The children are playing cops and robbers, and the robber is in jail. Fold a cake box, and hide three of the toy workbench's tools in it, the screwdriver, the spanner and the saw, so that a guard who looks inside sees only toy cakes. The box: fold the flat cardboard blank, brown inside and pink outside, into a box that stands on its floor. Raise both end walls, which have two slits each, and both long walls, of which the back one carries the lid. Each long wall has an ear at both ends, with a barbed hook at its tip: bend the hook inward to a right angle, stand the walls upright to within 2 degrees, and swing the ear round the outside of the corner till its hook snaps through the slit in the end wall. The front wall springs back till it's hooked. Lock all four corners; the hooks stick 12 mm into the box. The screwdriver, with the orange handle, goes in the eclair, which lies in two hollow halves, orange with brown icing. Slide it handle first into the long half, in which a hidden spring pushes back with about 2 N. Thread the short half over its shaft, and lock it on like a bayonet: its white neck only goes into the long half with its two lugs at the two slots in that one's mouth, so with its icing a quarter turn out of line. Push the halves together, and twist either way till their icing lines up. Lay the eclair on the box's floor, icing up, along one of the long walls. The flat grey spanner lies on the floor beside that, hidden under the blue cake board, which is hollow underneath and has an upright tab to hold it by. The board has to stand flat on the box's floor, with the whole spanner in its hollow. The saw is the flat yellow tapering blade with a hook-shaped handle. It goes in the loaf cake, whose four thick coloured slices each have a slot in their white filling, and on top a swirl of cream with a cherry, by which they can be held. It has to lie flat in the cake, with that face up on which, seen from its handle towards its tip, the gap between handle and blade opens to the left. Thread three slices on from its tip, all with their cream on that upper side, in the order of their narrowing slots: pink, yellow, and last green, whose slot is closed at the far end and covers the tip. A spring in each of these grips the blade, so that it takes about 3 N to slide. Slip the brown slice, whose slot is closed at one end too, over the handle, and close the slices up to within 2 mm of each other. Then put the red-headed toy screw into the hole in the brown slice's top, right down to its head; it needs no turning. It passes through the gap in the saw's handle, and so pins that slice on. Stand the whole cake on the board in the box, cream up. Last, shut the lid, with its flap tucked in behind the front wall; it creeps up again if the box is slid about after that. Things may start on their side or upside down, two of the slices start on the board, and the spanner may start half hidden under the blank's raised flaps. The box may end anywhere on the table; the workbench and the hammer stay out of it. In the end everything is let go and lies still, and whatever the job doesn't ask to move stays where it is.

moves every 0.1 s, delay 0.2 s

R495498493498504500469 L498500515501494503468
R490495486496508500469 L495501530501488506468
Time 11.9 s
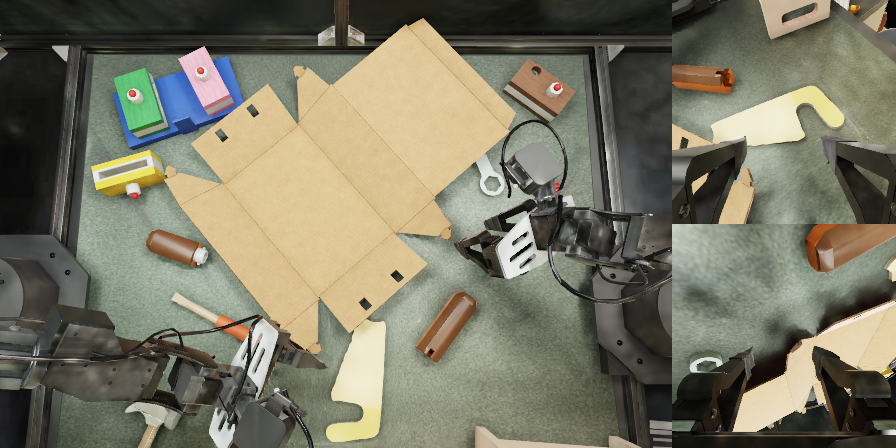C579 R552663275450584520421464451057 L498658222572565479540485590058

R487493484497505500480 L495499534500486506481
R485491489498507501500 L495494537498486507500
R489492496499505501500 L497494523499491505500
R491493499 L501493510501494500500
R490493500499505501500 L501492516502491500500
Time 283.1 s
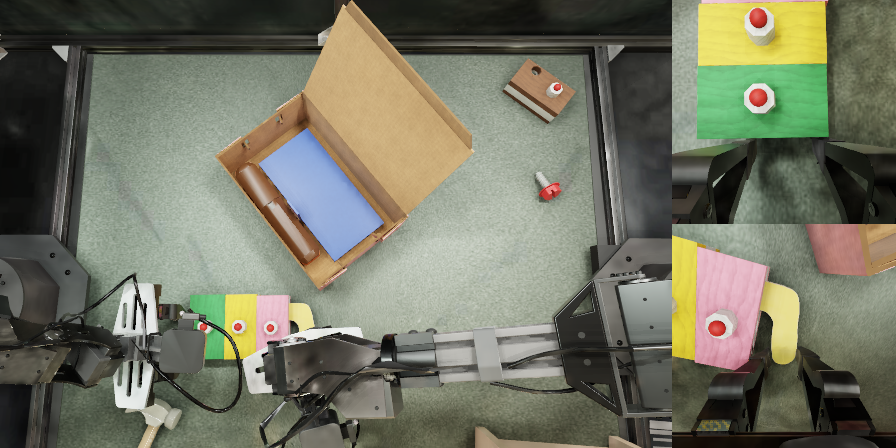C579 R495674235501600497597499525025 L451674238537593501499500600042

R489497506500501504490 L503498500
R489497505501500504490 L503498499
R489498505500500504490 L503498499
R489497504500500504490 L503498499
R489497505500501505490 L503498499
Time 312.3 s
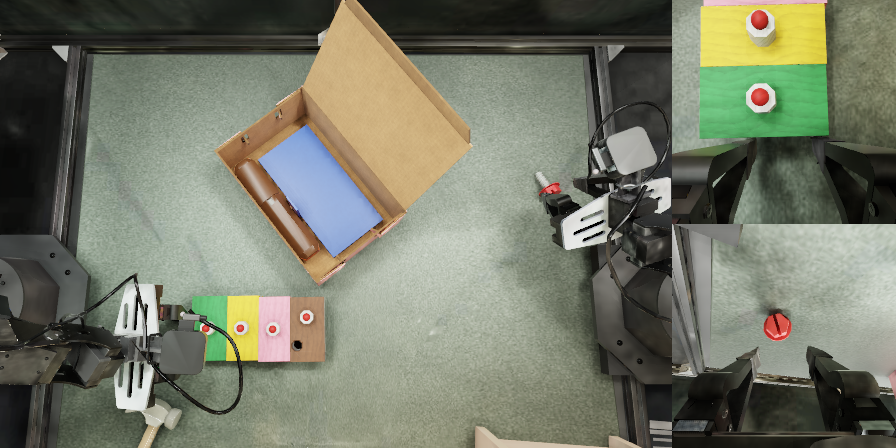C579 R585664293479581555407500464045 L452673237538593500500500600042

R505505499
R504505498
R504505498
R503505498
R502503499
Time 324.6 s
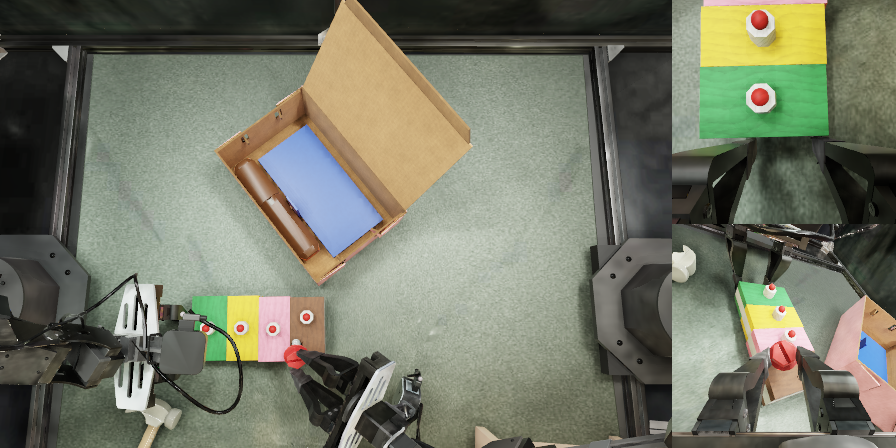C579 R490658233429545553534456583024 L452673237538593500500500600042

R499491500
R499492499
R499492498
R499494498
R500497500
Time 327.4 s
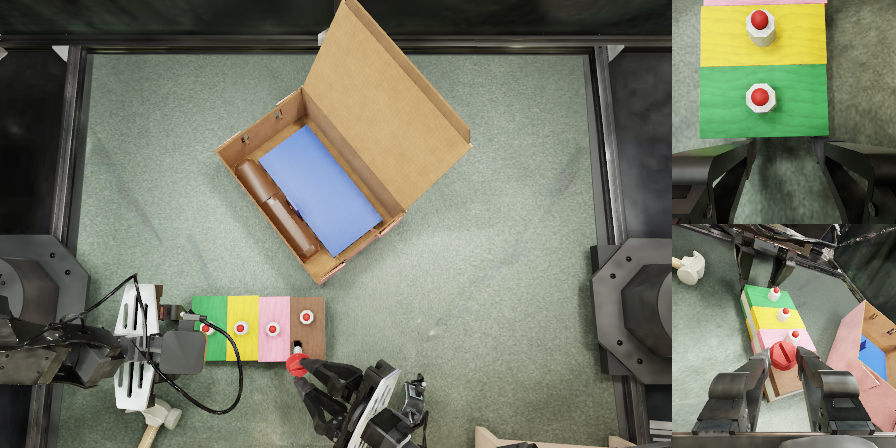C579 R491657230426542553533455583024 L452673237538593500500500600042

R499504501
R500505502
R499503500
R499503500
R500503501
R500504501
R500504501
R500504501
R500504501
R500504501
R500501502
R500498503
R500498504
R499498505
R499499505
R499499507
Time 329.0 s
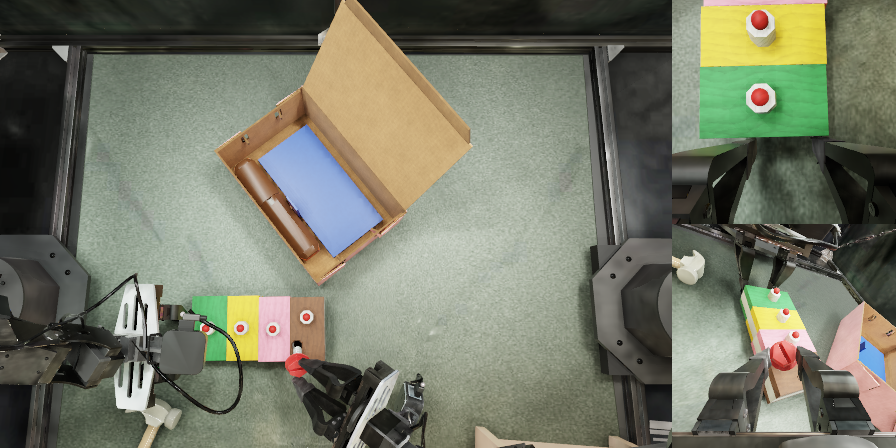C579 R490657230426542553533454583024 L452673237538593500500500600042

R500499506
R500499506
R501501506
R501501506
R501502506
R501503506
R501504505
R501504505
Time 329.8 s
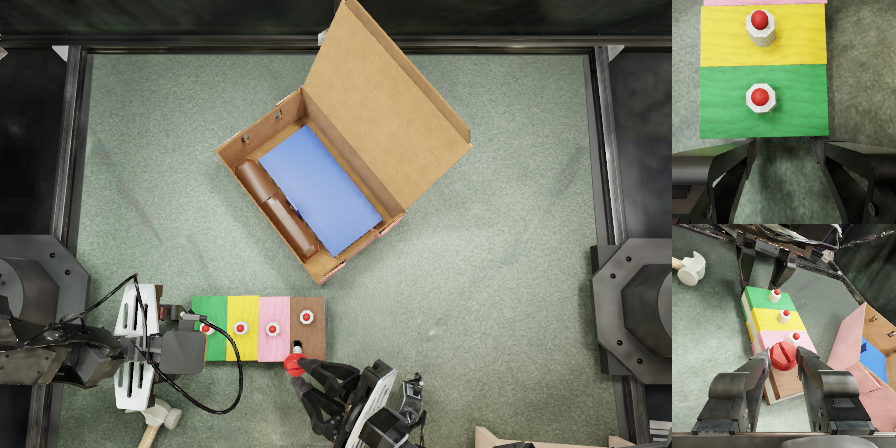C579 R490657230426542552533455583024 L452673237538593500500500600042

R502505505
R501504505
R502505505
R501504505
R502504506
R502504506
R502505506
R502505505
R501504506
R502505506
R502504505
R502504505
R502504505
R502502503
R501498501500500500490
R500496501
R500493501500500501490
R501494504501499505490
R502493507501498509490
R502494506502498507490
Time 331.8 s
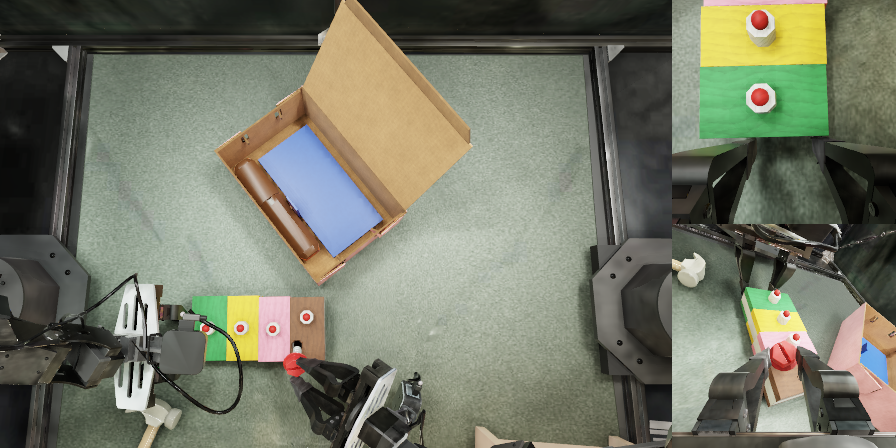C579 R490657230425542552533456583024 L452673237538593500500500600042

R502494505503499504490
R502496504
R501496502
R502496502
R501496502
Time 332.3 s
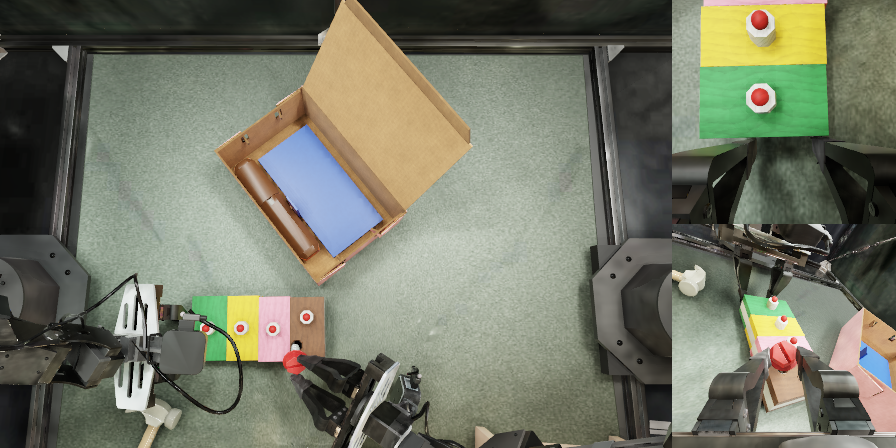C579 R490656231421536550534458584024 L452673237538593500500500600042

R501498502
R500497501
R501498500
R500497500
R500497500
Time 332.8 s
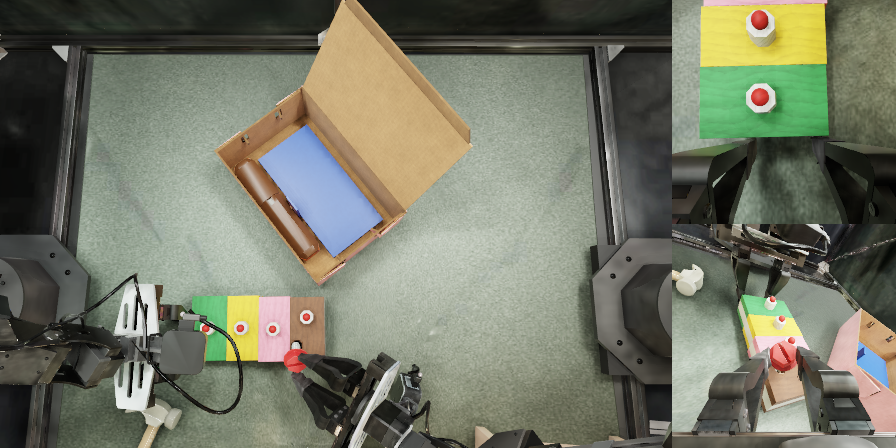C579 R490656232422535551535457583024 L452673237538593500500500600042

R499497500
R500498500
R500497500
hold
R499498499
hold
hold
R500498500
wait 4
R500502501499500499490
R499504502498499499490
R500505502497499499490
R501506502497500499490
R500505500496500500490
R500506499496500499490
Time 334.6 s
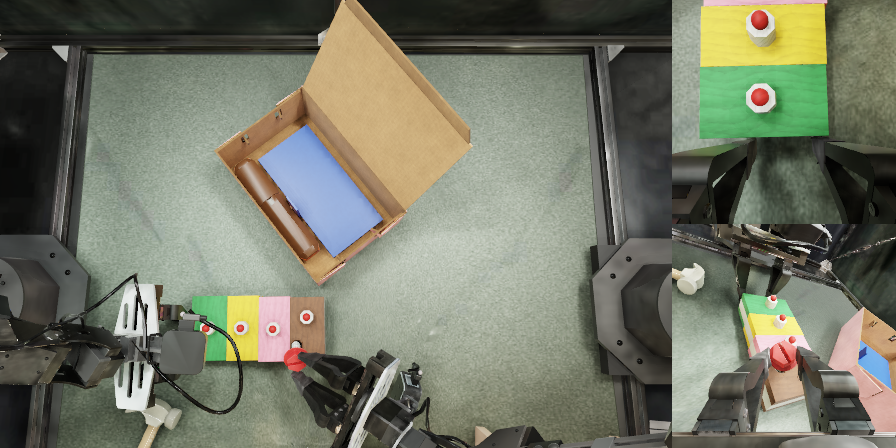C579 R490657232421537550534458584024 L452673237538593500500500600042

R501504499
R501503500
R501502501
hold
R501502501
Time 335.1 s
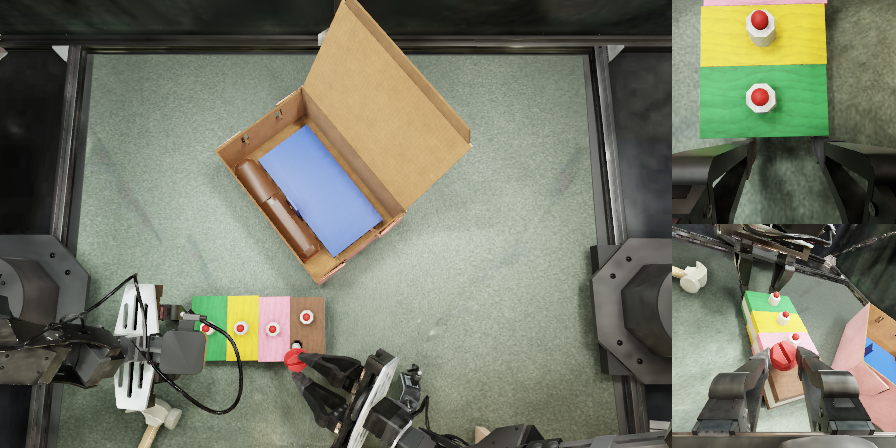C579 R490658232422539548533461586024 L452673237538593500500500600042

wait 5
R500501502497500500490
R500501505493500499490
R499500506492499498490
R499501506491499497490
R499502506491499497490
R499502506490500498490
R499501507490500498490
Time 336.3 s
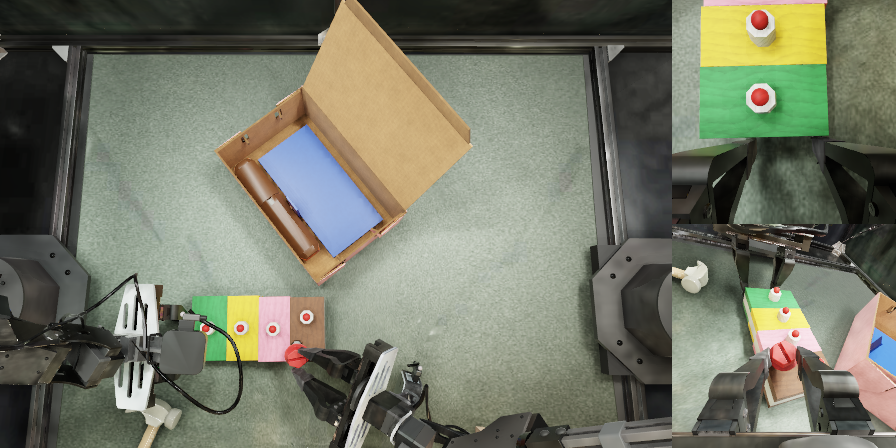C579 R490659233422546543531469590024 L452673237538593500500500600042

R499502507489500497490
R499502507489501497490
R499503508488501498490
R498503508488501498490
R499503508488501497490
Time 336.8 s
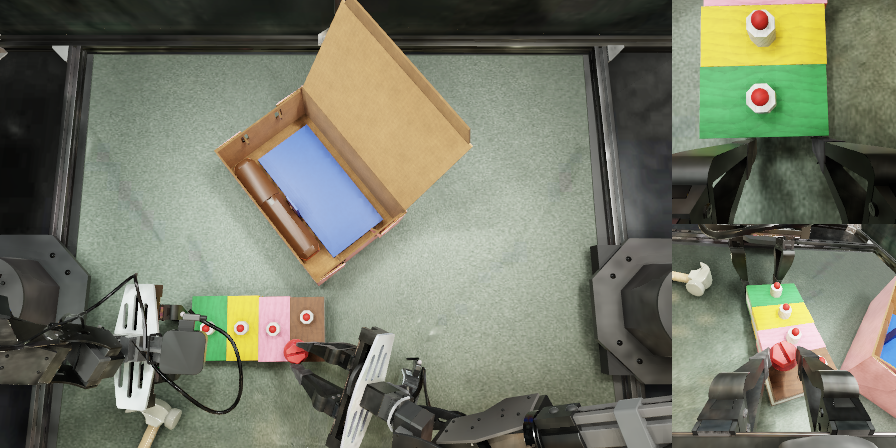C579 R489659235424555534530483594024 L452673237538593500500500600042

R499504506489500497490
R499504503489500497490
R500504503493500498490
R499502501496500499490
hold
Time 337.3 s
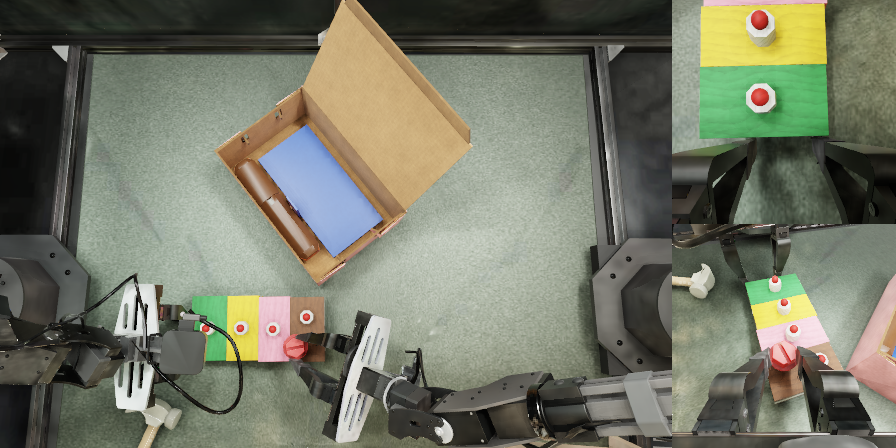C579 R489660236426563523529499596024 L452673237538593500500500600042

hold
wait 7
R499502499
R499503499
R499504500501500499490
R499508499
